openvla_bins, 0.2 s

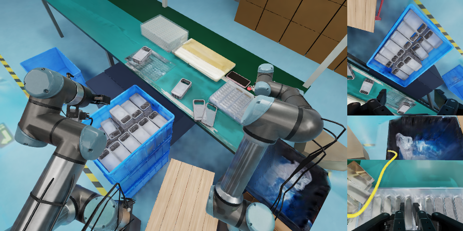R 554 -24 1213, 22 72 66, -70 58 -41, 19. L -310 -54 765, 1 8 100, -100 -6 2, 88. Camera 1039, 3 -55 -84

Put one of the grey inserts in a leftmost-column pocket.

128 128 128 128 128 128 37 128 128 128 128 128 128 255
